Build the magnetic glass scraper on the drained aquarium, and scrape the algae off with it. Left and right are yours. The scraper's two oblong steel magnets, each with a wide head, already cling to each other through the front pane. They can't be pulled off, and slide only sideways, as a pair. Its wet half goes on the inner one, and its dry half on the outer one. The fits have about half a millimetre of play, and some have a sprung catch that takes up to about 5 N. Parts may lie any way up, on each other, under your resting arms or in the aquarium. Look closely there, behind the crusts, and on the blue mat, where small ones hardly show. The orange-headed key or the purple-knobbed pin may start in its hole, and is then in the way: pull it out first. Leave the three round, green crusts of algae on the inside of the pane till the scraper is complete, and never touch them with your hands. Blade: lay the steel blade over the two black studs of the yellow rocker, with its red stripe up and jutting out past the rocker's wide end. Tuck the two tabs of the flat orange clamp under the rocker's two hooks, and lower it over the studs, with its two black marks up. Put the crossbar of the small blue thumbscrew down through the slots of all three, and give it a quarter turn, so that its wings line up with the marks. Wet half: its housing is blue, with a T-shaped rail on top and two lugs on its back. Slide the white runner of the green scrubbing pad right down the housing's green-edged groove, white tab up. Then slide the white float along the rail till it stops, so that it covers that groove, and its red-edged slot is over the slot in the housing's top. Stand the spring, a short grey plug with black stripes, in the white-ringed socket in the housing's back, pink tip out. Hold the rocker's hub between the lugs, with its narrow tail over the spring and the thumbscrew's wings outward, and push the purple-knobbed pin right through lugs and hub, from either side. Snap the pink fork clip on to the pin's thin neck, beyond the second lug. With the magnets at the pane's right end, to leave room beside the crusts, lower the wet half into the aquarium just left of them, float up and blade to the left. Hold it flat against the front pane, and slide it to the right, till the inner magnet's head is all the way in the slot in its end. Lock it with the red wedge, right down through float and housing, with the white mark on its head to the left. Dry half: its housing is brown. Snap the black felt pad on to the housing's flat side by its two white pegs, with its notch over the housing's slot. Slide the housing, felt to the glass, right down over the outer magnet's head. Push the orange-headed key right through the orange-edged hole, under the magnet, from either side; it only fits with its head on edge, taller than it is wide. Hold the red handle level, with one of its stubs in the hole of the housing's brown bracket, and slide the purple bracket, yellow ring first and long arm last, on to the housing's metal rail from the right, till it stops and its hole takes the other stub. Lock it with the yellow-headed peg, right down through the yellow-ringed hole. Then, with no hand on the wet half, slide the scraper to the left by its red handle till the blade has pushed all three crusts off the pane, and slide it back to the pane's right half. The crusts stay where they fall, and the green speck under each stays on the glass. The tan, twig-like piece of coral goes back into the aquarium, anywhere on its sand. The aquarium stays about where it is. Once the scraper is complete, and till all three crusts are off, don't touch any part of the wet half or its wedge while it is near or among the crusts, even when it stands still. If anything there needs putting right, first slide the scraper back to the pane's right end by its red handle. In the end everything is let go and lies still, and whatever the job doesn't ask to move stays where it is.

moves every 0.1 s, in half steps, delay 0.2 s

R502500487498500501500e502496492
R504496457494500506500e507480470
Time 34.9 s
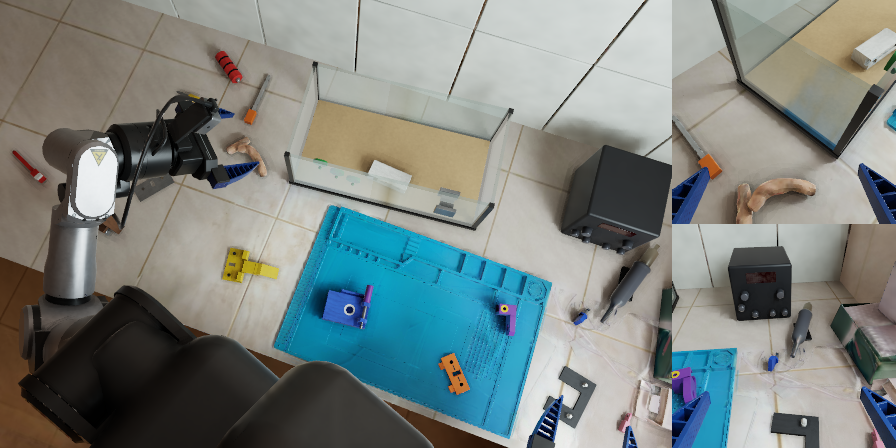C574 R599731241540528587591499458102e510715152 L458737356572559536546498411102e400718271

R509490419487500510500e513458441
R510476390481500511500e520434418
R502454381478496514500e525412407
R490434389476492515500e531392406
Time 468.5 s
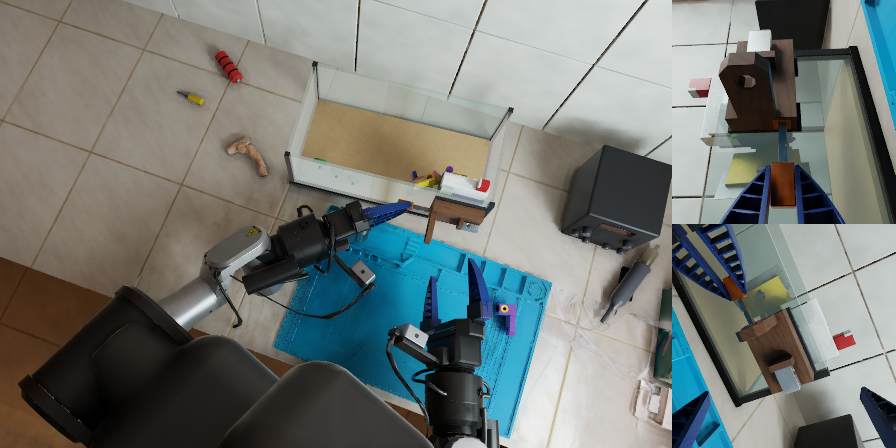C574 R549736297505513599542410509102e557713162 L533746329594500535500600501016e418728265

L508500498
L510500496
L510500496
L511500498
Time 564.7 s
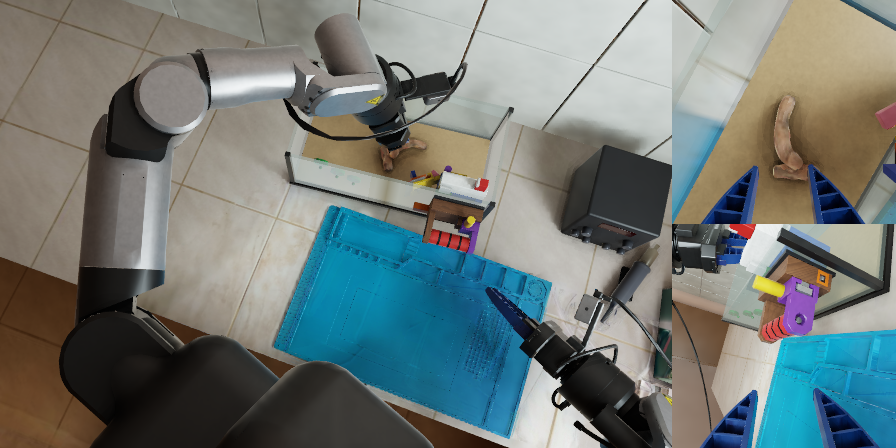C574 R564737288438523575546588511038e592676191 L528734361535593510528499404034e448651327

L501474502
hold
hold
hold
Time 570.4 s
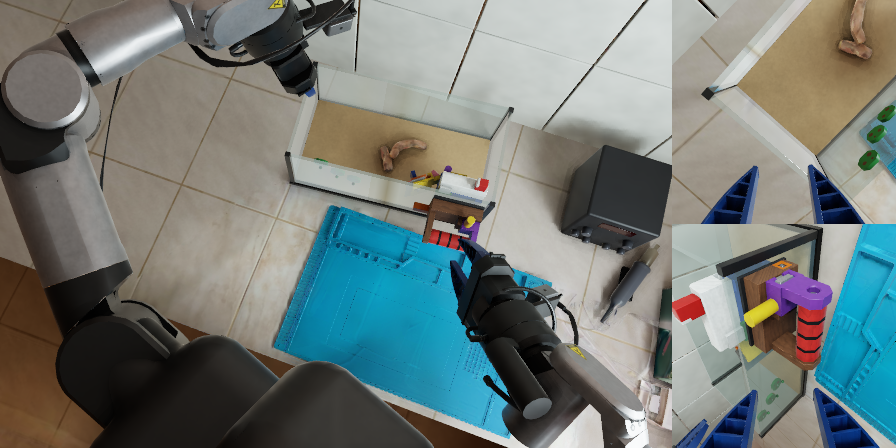C574 R548725304481565574483572432038e593653198 L487716370522597504551492414034e424642324

R488558515e496552524
R495516503
hold
hold
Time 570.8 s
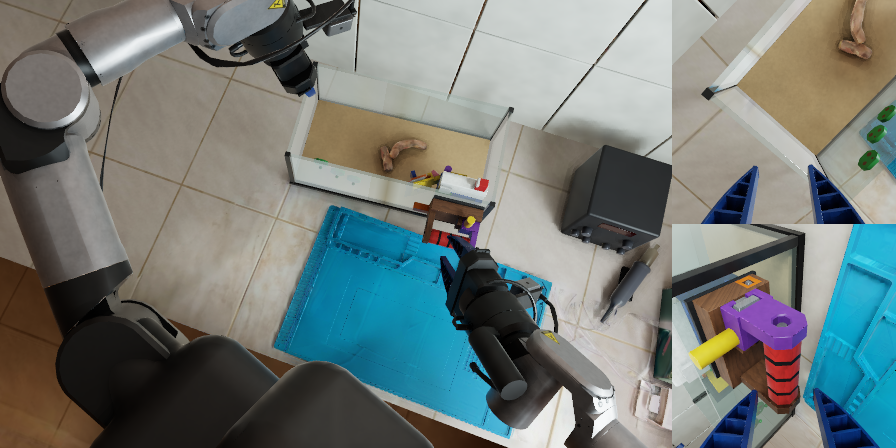C574 R547738308481566573482571432038e592662204 L487716370522597504551492414034e424642324

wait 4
R499512514e497508514
R495534538e489526540
R492540540e486532542
R493524519e492518521
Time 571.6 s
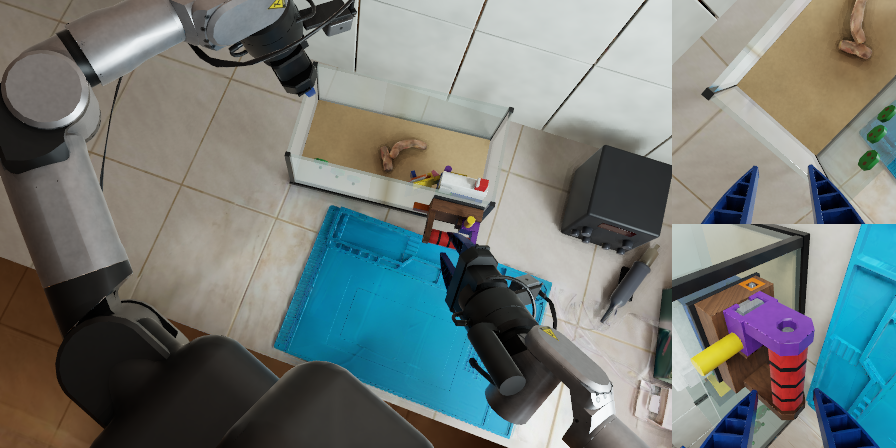C574 R546740312481565573482571432038e592664206 L487716370522597504551492414034e424642324

R498506504
hold
hold
hold
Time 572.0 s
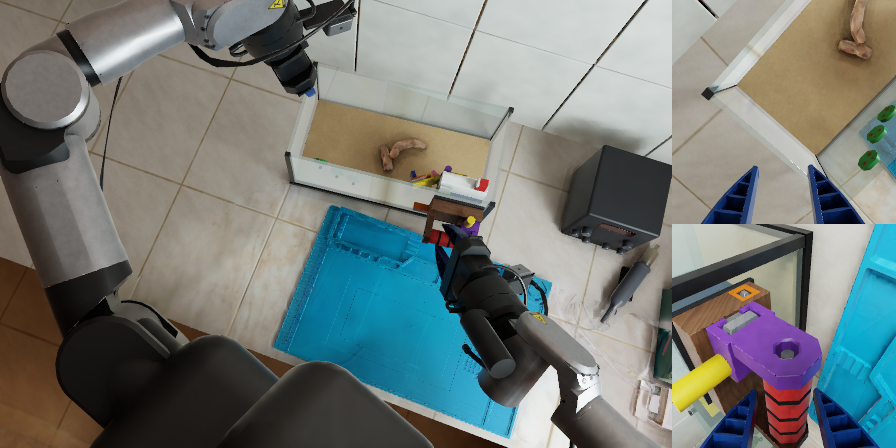C574 R546743314481565573482571432038e591667210 L487716370522597504551492414034e424642324

R500500500500500500462
R500500500500500500462
R500500500500500500477
R500500500500500500477
R500500500500500500477
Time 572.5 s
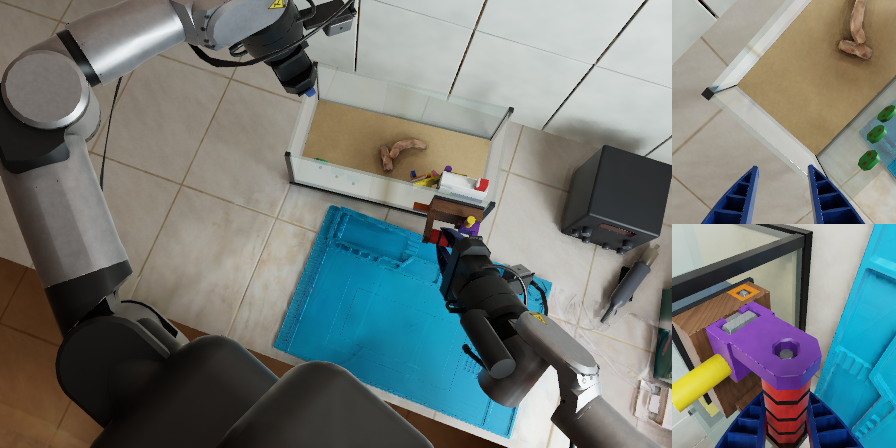C574 R545743314481565573482571432024e590667211 L487716370522597504551492414034e424642324

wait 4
R478500506
R456500513
R441500515
R440500513
R440500513
R438500514
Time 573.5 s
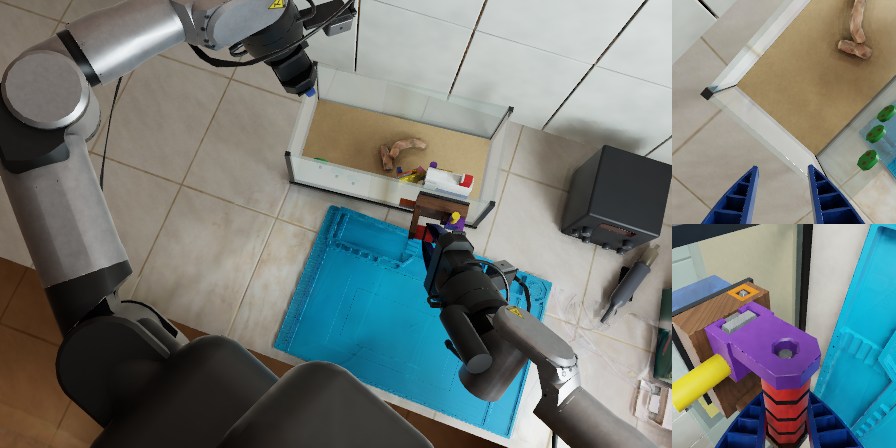C574 R537743317482566573482571432024e588671215 L487716370522597504551492414034e424642324

R438500514
R441500515
R443500514
R443500514
